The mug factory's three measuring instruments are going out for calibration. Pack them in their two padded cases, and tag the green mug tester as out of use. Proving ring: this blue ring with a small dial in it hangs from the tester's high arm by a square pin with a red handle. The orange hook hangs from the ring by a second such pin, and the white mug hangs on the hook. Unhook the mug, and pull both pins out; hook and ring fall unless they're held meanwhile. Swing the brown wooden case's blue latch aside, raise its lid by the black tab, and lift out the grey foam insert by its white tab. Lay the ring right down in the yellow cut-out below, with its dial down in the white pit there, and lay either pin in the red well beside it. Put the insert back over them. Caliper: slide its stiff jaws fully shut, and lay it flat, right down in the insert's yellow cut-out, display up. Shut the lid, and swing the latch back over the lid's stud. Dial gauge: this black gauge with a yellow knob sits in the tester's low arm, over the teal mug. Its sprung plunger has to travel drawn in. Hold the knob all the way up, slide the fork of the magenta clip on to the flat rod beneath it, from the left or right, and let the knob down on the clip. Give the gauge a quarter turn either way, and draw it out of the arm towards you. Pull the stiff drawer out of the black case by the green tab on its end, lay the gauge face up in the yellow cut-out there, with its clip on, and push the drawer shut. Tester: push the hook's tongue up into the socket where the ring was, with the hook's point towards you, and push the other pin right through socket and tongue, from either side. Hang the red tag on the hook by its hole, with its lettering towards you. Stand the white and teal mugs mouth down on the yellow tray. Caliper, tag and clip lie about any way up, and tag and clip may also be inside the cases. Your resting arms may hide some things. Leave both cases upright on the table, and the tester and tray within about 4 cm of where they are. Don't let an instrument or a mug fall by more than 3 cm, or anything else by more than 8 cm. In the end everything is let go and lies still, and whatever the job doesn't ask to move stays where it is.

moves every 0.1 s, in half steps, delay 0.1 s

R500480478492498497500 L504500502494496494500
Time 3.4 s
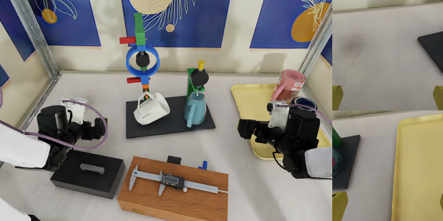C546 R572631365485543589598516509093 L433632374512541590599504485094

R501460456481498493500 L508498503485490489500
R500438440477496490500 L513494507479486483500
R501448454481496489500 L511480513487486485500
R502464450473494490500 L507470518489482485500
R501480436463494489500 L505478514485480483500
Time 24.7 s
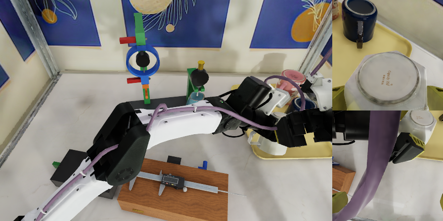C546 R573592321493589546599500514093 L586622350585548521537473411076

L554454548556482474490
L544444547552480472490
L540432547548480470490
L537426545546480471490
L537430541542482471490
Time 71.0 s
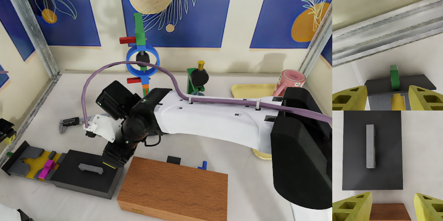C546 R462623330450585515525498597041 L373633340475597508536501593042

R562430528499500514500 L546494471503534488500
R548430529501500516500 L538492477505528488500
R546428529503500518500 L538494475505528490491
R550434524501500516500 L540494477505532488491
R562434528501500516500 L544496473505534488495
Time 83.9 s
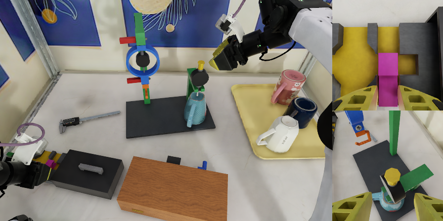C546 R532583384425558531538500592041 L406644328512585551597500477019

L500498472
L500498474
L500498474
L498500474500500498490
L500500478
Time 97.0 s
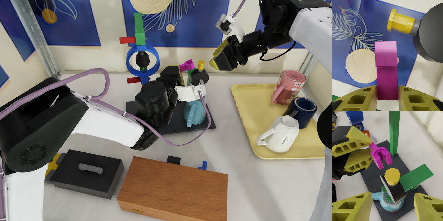C546 R532583384425558531538500592041 L509591385531485594528596506020

R475516520
R469516518
R465518517
R473518516
R477518516
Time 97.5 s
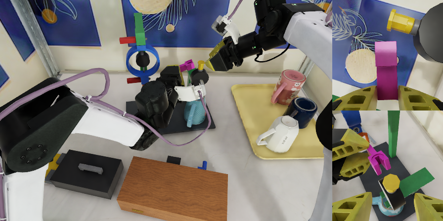C546 R529584385424557532539499592041 L509591385531485594528596506020

R479520516500500498500
R475526514
R473528514
R473530516
R479530516
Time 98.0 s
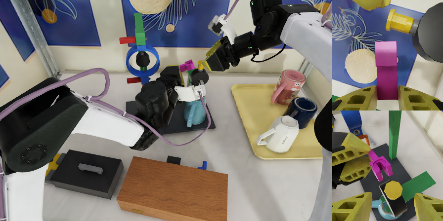C546 R527584385424556532538498592041 L509591385531485594528596506020

R483530515
R485528515
R485528515
R485528513
R485528513
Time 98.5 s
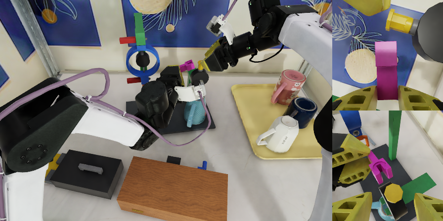C546 R526584386424556533538498592041 L509591385531485594528596506020

R489528513
R495526510494500500500
R499520508
R500510504
hold
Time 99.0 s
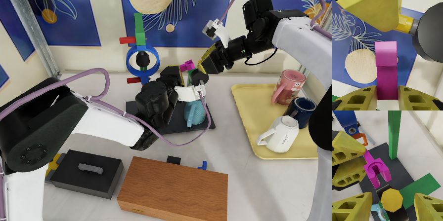C546 R524588387424557532538500592041 L509591385531485594528596506020

R502494500
R502494500
R502494500
R502496500
R500496500
R500494500
R500496500
R500496500
R500496500
R500496500
R500496500
R500496500
R500496500
R500496500
hold
R500498498500500500467
R500500498500500500467
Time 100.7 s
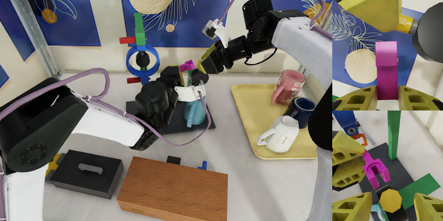C546 R524588387424557532538500592033 L509591385531485594528596506020

R500500498500500500484
R500500498500500500489
R500500498500500500489
R500500498500500500489
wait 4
R502492496498500500490
R502484494496500498490
R502474494
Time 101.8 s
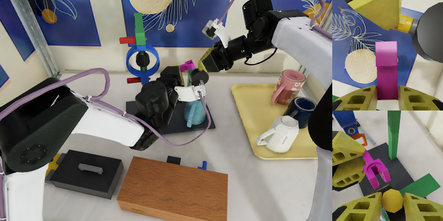C546 R524588387424557532538500592021 L509591385531485594528596506020

R500466496
R500466498498500500490
R500464498500500500490
R500474498
R500480498
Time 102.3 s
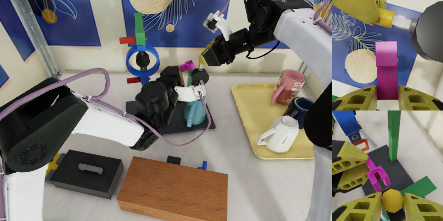C546 R524583387424558531538500592021 L509591385531485594528596506020

R500488498
R500488498
R500490500
R500490500
R500490498
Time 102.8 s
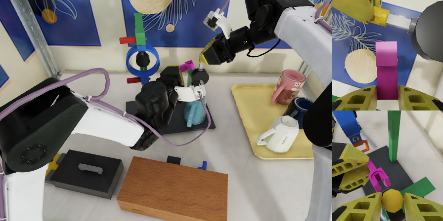C546 R524582387425558531538501592021 L509591385531486594528596505020

R500492498
R500492498
R500492498
R500492498 L506502498498502498490
R500492498 L510504497498504494490
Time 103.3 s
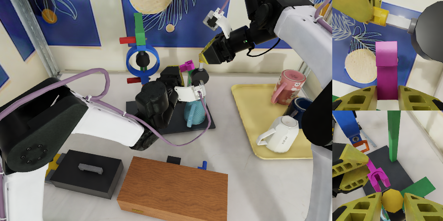C546 R524582387425558531539501592021 L509591385531486594528596505020

R500492498 L514506497497506492490
R500492498 L512506497497506492490
R502492498 L510500497499506492490
R502494498 L510494497499504492490
R500494498 L508492497500504494490
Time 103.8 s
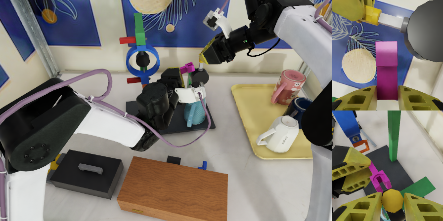C546 R524582387425558531538501592021 L510593386531487594528596504020

R500494498 L508490497502504494490
R500494498 L508492497502504494490
R500494498 L508492497502504494490
R500494498 L506492498
R500494498 L504490500
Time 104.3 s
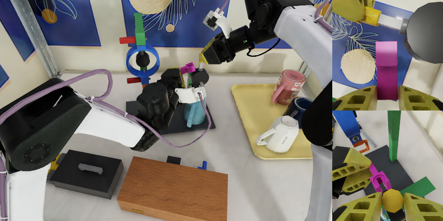C546 R524582387425558531538501592021 L510593386532487594530595503020

R500494498 L504490500
R498494498 L502490500
R498494498 L502490500
R500494498 L502488500
R500494498 L500490500
R500494498 L502490500
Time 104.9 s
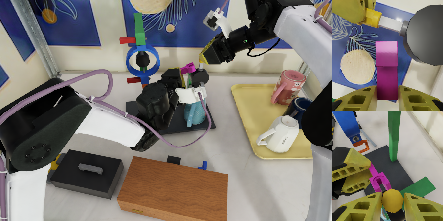C546 R524582387425558531538501592021 L510593385533486594531595503020

R498494498 L502492500
R500494498 L502494500
R500494498 L502496500
R500494498
R498494498
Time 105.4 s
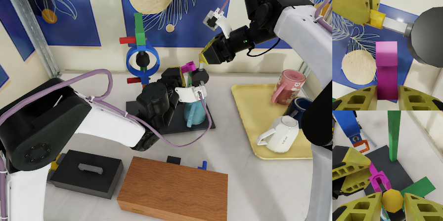C546 R524582387425558531538501592021 L510592386533485593531595504020

R498496498
R500496500
R500496500
R500496500
R500496498
R500496500 L506498498
R500496498 L512498495
R498496498 L510498495
R498496498 L504502498
R500496500 L498504500
R500496500 L496506502
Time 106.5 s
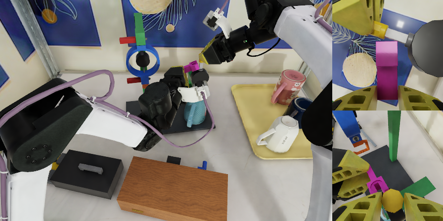C546 R524582387425558531538501592021 L513591385534484593532595504020

R500496500 L496506502
L496506502
L496506502
L496504502
R500496500 L496504502
L496504502
L498504502
R498496498 L498504502
L498504502
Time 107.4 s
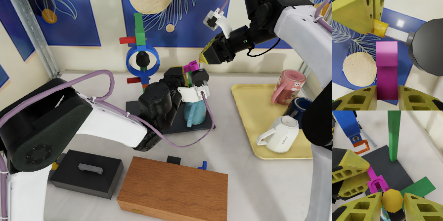C546 R524582387425558531538501592021 L512591385533485593532595504020

L500504500
hold
hold
hold
hold
hold
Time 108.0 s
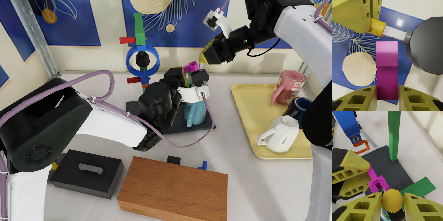C546 R524582387425558531538501592021 L512592385533485593531595504020

hold
L500500500500498498490
L500500502
L504502502
L510500501
L510500501
L510500501
L510502501
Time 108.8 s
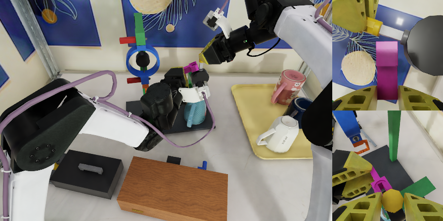C546 R524582387425558531538501592021 L513593385532486594531595504020

L508504501
L508502501
L508500501500500500490
L510500501
L510500501500502502490
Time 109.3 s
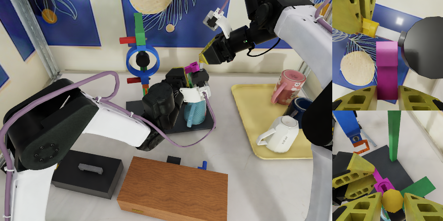C546 R524582387425558531538501592021 L513593386531486594531595504020

L514502499499504510490
L516504497497504516490
L520502497495506520490
L522502496496506522490
L524502494494508527490
